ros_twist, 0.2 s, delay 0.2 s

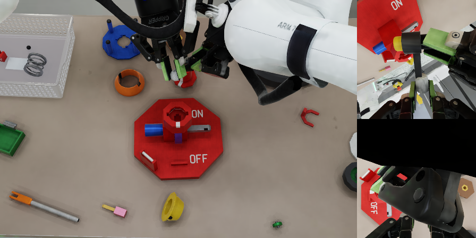R 479 -34 190, 14 54 -83, 99 -8 12, 20. L 428 12 220, -67 -25 -70, -14 -88 45, 20. Camera -13 -8 861, 47 2 -88, 2 -100 -1

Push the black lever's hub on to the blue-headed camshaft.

right_twist: {linear: {x: 0.000, y: 0.000, z: 0.000}, angular: {x: 0.02, y: 0.00, z: 0.00}}
right_gripper: {position: 0.000}
left_twist: {linear: {x: 0.000, y: 0.000, z: 0.000}, angular: {x: -0.01, y: 0.00, z: -0.01}}
left_gripper: {position: 0.031}
